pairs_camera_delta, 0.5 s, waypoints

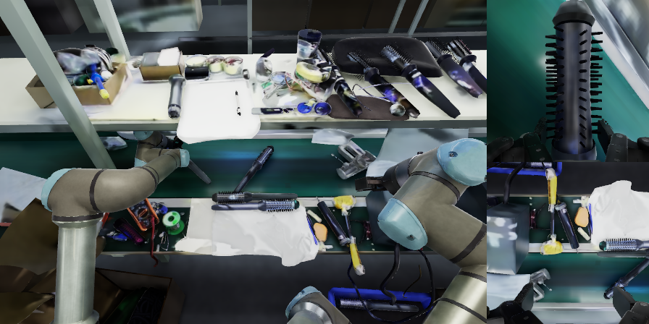R 367 72 691, 4 24 97, -100 0 4, 88. L -351 -51 1329, 23 24 94, 66 -75 3, 60. Camera 997, -2 -67 -74

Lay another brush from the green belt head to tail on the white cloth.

L: position x=+2 y=-4 z=-5 rotation rx=+0.7 ry=-1.4 rz=-1.2 grip=-40
